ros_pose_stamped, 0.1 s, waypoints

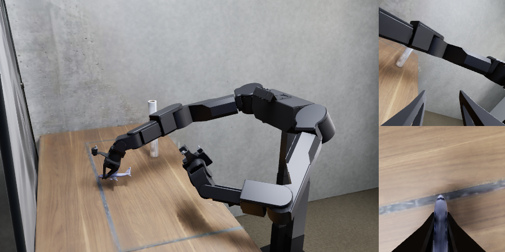R 788 -348 55, 46 -11 -88, -35 -94 -6, 15. L 495 -55 229, -34 -92 19, -70 38 60, 45. Base. Camera 1170 1184 852, -44 -83 -34, -88 47 0
right_pose: {position: {x: 0.7879, y: -0.3476, z: 0.0552}, orientation: {x: 0.954, y: -0.179, z: 0.242, w: 0.015}}
right_gripper: {position: 0.0153}
left_pose: {position: {x: 0.4951, y: -0.0554, z: 0.2292}, orientation: {x: 0.514, y: -0.377, z: 0.214, w: 0.740}}
left_gripper: {position: 0.0448}
base: {forward: 0.0000, left: 0.0000, turn_left: 0.000}

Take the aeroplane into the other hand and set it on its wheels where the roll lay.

right_pose: {position: {x: 0.8052, y: -0.3540, z: 0.0333}, orientation: {x: 0.955, y: -0.188, z: 0.230, w: 0.021}}
right_gripper: {position: 0.0010}
left_pose: {position: {x: 0.4950, y: -0.0553, z: 0.2270}, orientation: {x: 0.515, y: -0.375, z: 0.212, w: 0.741}}
